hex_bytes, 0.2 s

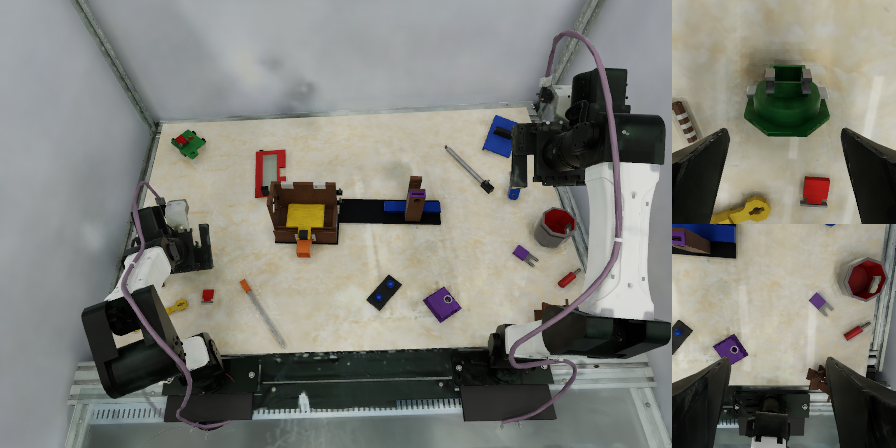R 328 635 460, -1 84 55, 100 1 0, 75. L -384 918 448, -4 83 55, 99 -2 11, 86. Camera 963, -3 86 51, 100 4 0

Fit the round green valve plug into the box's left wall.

8008008008008008002C87F680A8467F87F87FE0BE
